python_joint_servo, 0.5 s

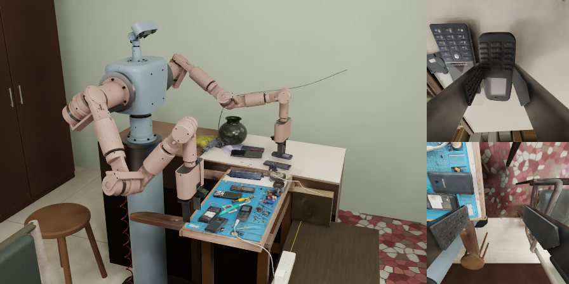R joints -53 65 91 -104 31 139 10, 428 -415 117, 2 1 -100, -2 -100 -1, 82. L joints -149 -104 65 -48 29 102 -165, 578 423 48, 0 0 -100, 12 99 0, 43. Camera 948 -1612 858, -32 88 -34, 94 35 0
right.servo_j([-0.921, 1.138, 1.580, -1.809, 0.540, 2.424, 0.169])
right.gripper.move(0.082)
left.servo_j([-2.603, -1.820, 1.141, -0.829, 0.504, 1.772, -2.887])
left.gripper.move(0.043)

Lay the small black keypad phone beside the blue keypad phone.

left.servo_j([-2.610, -1.831, 1.036, -0.749, 0.584, 1.667, -2.888])
left.gripper.move(0.038)
